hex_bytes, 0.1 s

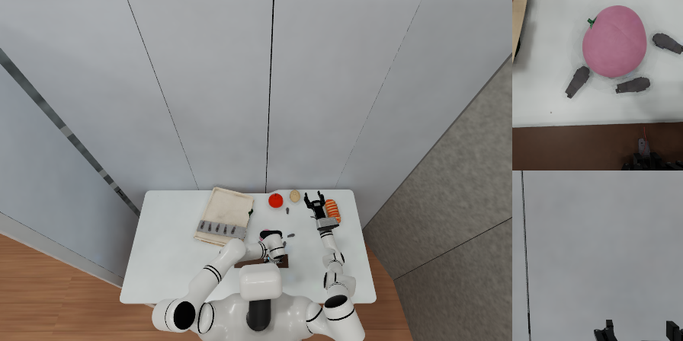R 271 1221 657, -20 -3 98, 98 9 20, 62. L 69 1388 371, 0 99 11, 100 0 1, 13. Camera 1403, -1 84 55, 100 1 0

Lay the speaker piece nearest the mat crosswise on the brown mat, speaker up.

80080080080080080000080D7FE8018008008008C5
